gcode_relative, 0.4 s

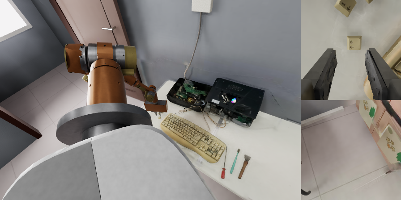R 698 -444 173, 67 -1 -74, 0 -100 2, 84. L 304 672 53, 0 0 -100, 80 -61 0, 22. Base. Head 65 56. Camera 133 54 952, 15 65 -74, 89 -41 -18

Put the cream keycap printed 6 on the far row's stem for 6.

T2 G91 G1 X1.2 Y-2.2 Z-3.7 A-0.2 B-0.1 C-0.1 S21.7
